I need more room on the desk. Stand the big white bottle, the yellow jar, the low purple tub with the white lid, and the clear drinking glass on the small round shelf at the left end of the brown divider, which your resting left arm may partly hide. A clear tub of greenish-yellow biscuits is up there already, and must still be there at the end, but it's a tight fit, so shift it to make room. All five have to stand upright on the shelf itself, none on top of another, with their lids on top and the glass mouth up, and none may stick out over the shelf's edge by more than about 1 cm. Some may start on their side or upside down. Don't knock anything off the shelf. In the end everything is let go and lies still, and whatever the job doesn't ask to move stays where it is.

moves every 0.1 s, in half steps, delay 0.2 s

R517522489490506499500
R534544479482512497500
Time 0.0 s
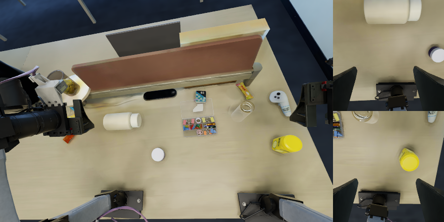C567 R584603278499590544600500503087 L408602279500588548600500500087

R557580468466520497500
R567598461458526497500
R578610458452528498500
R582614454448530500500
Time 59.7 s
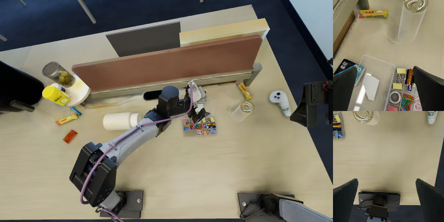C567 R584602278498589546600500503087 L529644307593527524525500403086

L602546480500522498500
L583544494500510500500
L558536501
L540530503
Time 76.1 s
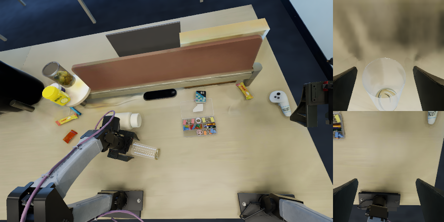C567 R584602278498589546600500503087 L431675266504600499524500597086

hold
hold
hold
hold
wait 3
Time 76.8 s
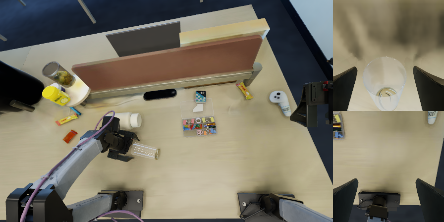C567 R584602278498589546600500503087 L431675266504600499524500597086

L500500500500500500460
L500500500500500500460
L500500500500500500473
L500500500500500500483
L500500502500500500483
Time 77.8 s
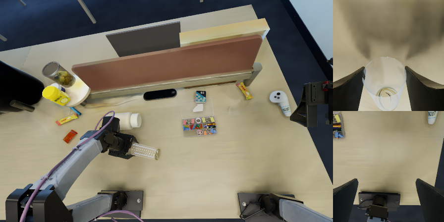C567 R584602278498589546600500503087 L431673264504600497524502597060

L444364578551516520490
L425358584554522526490
L412356595558526533490
L406356599557530537490
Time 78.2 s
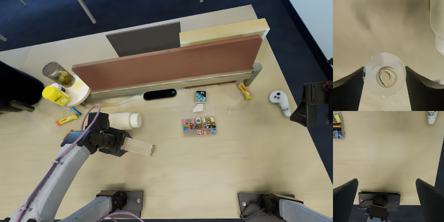C567 R584602278498589546600500503087 L425654273498598519531482594060

L406356601559534539490
L410354601559536539490
L406362597557538543490
L404368597555538544490
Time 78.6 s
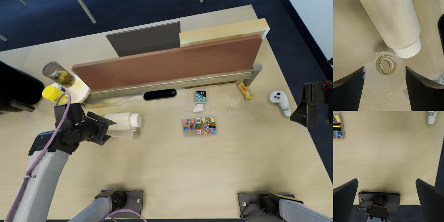C567 R584602278498589546600500503087 L409634290486585551550461577060

L396364598554536550490
L400366594552538552490
L404372595550540554490
L406374593550540556490
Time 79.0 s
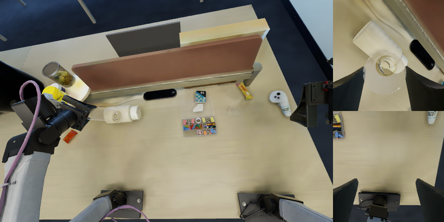C567 R584602278498589546600500503087 L394617304478564574568456558060

L406376593547542560490
L408374593547542562490
L410382595547544566490
L412388597547544568490
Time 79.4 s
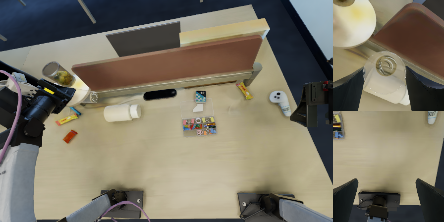C567 R584602278498589546600500503087 L377601319478536591588466534060

L426414599541542565490
L438438597537538561490
L471468590528532546490
L495486584520526532490
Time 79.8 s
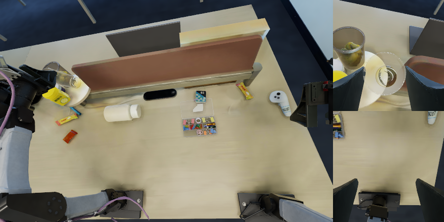C567 R584602278498589546600500503087 L363591336490508599599491511060

L497486562513512519490
L488474545513502515490
L490456527513500513490
L487446517515498513490
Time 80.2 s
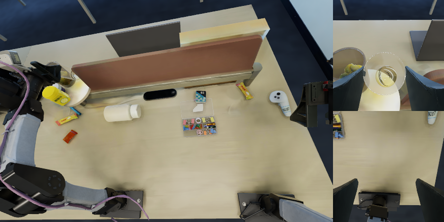C567 R584602278498589546600500503087 L362597346498506600600499502060

L489468509509500507490
L491498507502500502490
L491498507
L491496507
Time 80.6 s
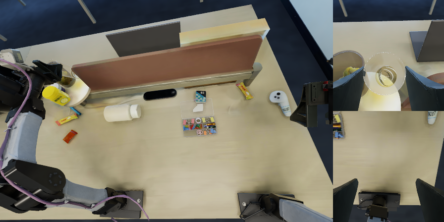C567 R584602278498589546600500503087 L361597347498505600600500502060

L491494507
L491494507
L491494507
L491494507
L491494507
L494490506
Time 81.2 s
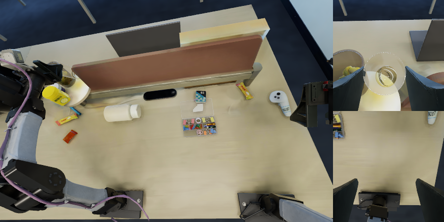C567 R584602278498589546600500503087 L361598347498506600600499502060

L496482504506500504490
L496476502506500504490
L498478502506500504490
L498478502506500504490
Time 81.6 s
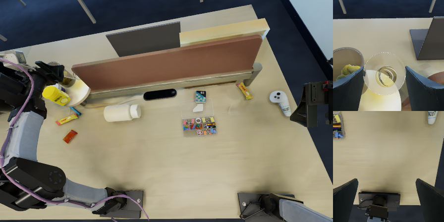C567 R584602278498589546600500503087 L361599348498506600600499502060

L498478502506500504490
L486478497500498504490
L477478492492496505490
L475476492488494505490
L471468492491494509490
L471466492491494509490
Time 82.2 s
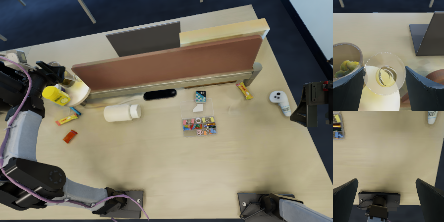C567 R584602278498589546600500503087 L361601347499515599600497502060

L471470492489494509490
L472474494489494509490
L472476494489494509490
L472478494489494509490
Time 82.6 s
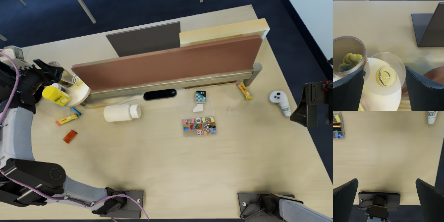C567 R584602278498589546600500503087 L359601345498526596600498503060

L472476494489494509490
L472478494489496509490
L474478494491496509490
L476478494491496509490
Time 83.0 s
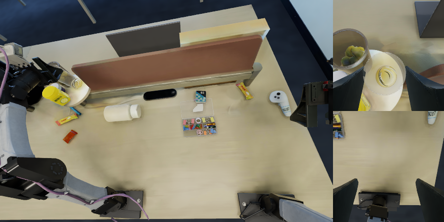C567 R584602278498589546600500503087 L358602344497537593600498504060

L480480494491496509490
L482484497493498509490
L484490499495498510490
L490490495499498508490
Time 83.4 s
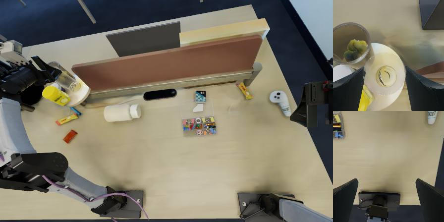C567 R584602278498589546600500503087 L357602343496543590600499504060

L495488492504498506490
L497492492504498504490
L499500490
L501490486504498504490
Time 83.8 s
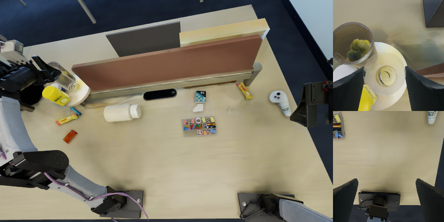C567 R584602278498589546600500503087 L356606344496545589600501504060

L501478486508498507490
L503498482500498502490
L503524484492498497490
L505514490494500498490
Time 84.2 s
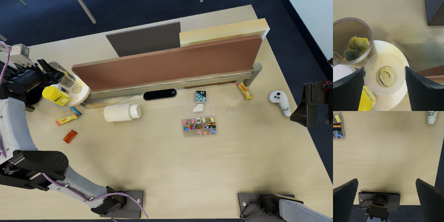C567 R584602278498589546600500503087 L355607344495544590600502504060

L506504494498502498490
L506502494
L506504494
L506504494
L504504494
L504504494
L504504494
L504504494
L504504494
L506504494
L506504494
L506504494
L506504494
L504504494
L502500496500500500524
L498496498502500502524
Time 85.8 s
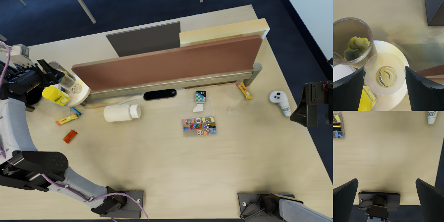C567 R584602278498589546600500503087 L356607344495544590600502504062

L500496498502500502519
L500492498
L499498492506500498500
L497502486508500497500
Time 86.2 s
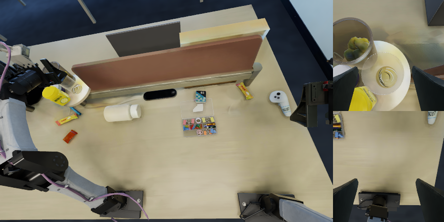C567 R584602278498589546600500503087 L355608345495543590600502504083

L499500482510500497500
L497486484516500497500
L499476486518500497500
L501476486518500495500
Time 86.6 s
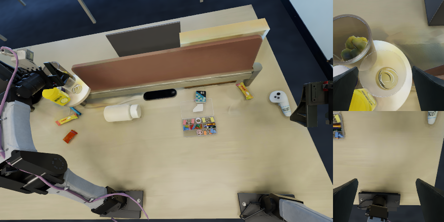C567 R584602278498589546600500503087 L355611345497538593600503503083

L503480486518500495500
L501484486517498493500
L501486486517498493500
L501484486517498493500
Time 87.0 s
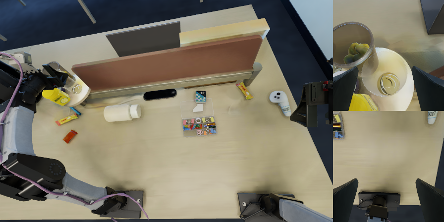C567 R584602278498589546600500503087 L355610345497529596600503502083

L501484486517500493500
L501482486517500493500
L501482486517500493500
L501484486517500493500
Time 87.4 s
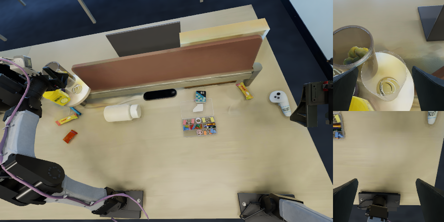C567 R584602278498589546600500503087 L355610345498520598600503501083

L501484488517500493500
L499486486517498493500
L499488488515498493500
L499492488511498493500
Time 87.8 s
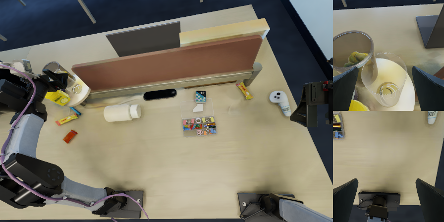C567 R584602278498589546600500503087 L355609346499510599600503500083

L497490488507498492500
L497490488502498494500
L496482494
L496476502504496498500
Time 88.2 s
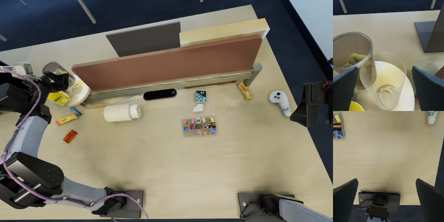C567 R584602278498589546600500503087 L355610345500507600600501500083

L494474502
L494474502
L494474502
L494474502
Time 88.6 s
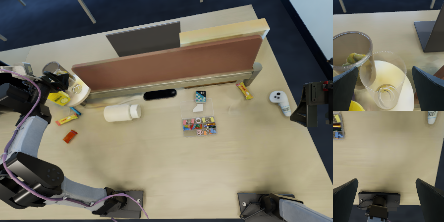C567 R584602278498589546600500503087 L355610345500507600600501500083

L494474502
L494474502
L496476502
L496482500
L496488500
L496490500
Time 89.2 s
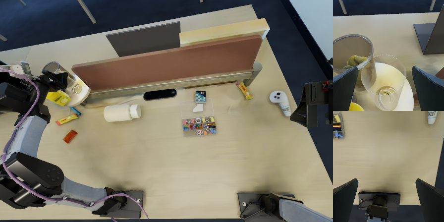C567 R584602278498589546600500503087 L355608346500506600600500500083

L498490500
L496490500
L496490500
L496490500
L498492500
L498492498
L498492498
L498492498
L498492498
L498492498
L498492498
L498492500
L500492500
L500492498
L500494498
L500494498
L500494498
L500494498
L500494498
L502494498
L500496498
L502496500
L500496498
L500494498
L502496498500500500460
L500496498500500500460
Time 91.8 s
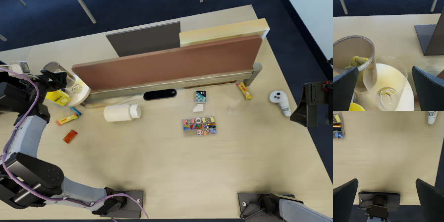C567 R584602278498589546600500503087 L355607346499505600600500501075

L500496498500500500476
L500494500500500500483
L500496500500500500483
L500494500500500500483
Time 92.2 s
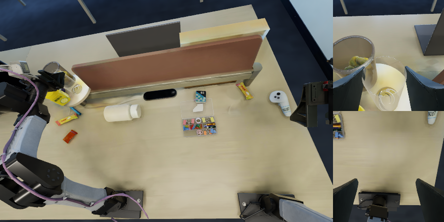C567 R584602278498589546600500503087 L355607346499505600600500501060

L508454503508504505490
L515412507513506509490
L521410520513510509490
L522420530513512509490
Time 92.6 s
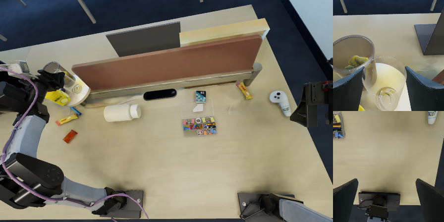C567 R584602278498589546600500503087 L355606346499506600600500501060

L525452538508514507490
L524486546502516502490
L517514543498514500490
L511528539496512500490
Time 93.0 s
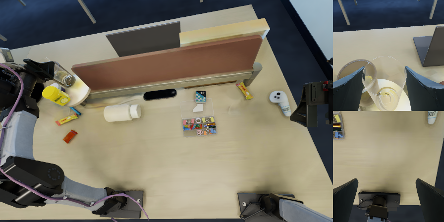C567 R584602278498589546600500503087 L357590349502498600600505498060

L508528527496510500490
L508516521500508500490
L503530512496504498490
L497548510492502495490
